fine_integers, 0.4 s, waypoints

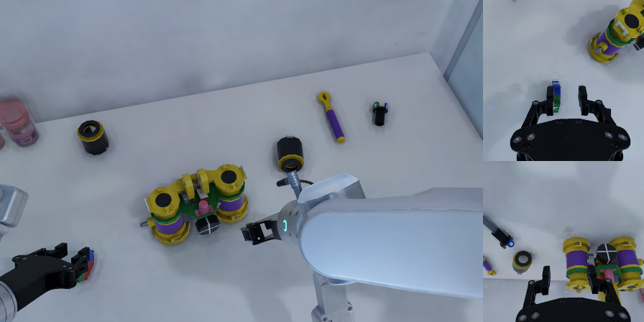R 492 -108 114, 47 10 -88, -20 98 0, 48. L 512 174 95, 60 -43 -67, -44 -88 17, 30. Camera 205 -3 744, 53 -12 -84, -21 -98 0
49218,-10826,11381,-2656,26298,676,4837,51244,17369,9504,25542,-4961,10468,2989

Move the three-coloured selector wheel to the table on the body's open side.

48895,-11459,11227,-2633,26303,682,4978,51033,18060,8530,26203,-5872,10750,2754
